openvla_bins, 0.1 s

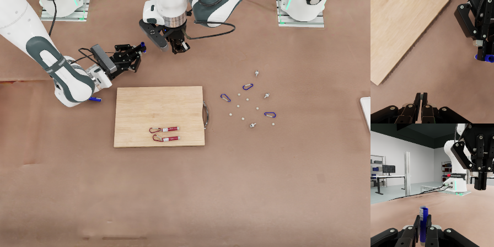R -165 -290 1090, 78 -59 19, 62 75 -24, 13. L -34 -265 1027, -1 32 95, -63 -74 24, 7. Camera 1030, 0 -32 -95

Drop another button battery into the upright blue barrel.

128 128 128 128 128 128 0 122 125 128 128 128 128 0
